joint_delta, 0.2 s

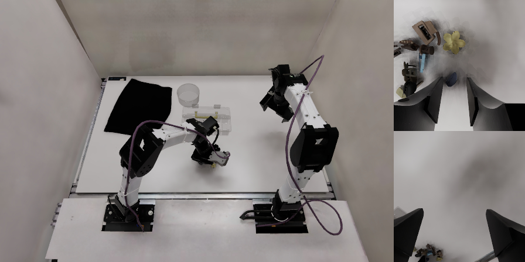R joints 2 106 100 -68 17 44, 388 -316 166, 29 -29 -91, -70 -71 1, 86. L joints -47 116 81 -47 22 69, 237 -6 17, -18 -34 -92, -88 47 0, 34. Camera -183 23 954, 52 1 -85, 0 -100 -1

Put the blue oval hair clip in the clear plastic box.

R500500500500500500499 L499508499499496494494
